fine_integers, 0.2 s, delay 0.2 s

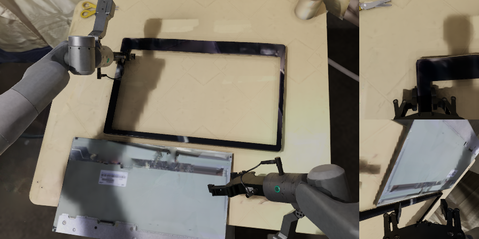R 230 -203 101, 12 68 -73, -45 69 57, 69. L 618 111 18, 48 -5 -88, -9 -100 1, 23. Camera 152 -202 857, 29 14 -95, 4 -99 -13
23016,-20338,10114,-5675,26232,9905,6941,61762,11089,1765,30092,-1326,7734,2305

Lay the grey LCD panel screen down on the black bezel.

18640,-21602,10224,-3268,25989,11045,7040,61679,11115,1628,30072,-1362,7744,0
